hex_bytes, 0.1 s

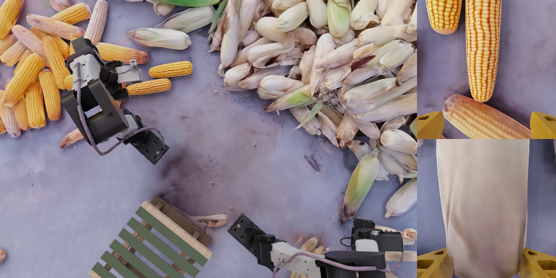R 529 1142 -216, 39 92 -1, -11 3 -99, 47. L -302 1054 300, 26 96 4, 20 -1 -98, 64. Camera 1186, -1 99 10, 100 1 0

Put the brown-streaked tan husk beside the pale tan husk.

8047FD8058008008003BB80080080080080080052A
